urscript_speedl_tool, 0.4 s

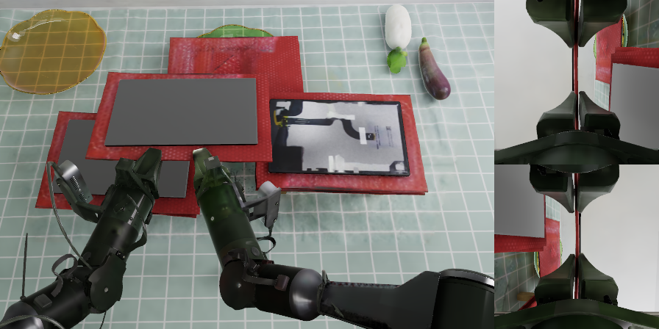R -81 612 319, -34 17 92, 2 -98 19, 3. L -159 611 320, 25 18 95, -1 98 -18, 3. Camera 813, -2 89 45, 100 2 0

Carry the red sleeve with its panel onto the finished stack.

speedl(in_tool([0.106, -0.044, 0.044, -0.02, -0.01, -0.01]), a=5) # right
rq_move(255) # right
speedl(in_tool([-0.117, 0.042, -0.023, 0.02, 0.04, 0.00]), a=5) # left
rq_move(255) # left
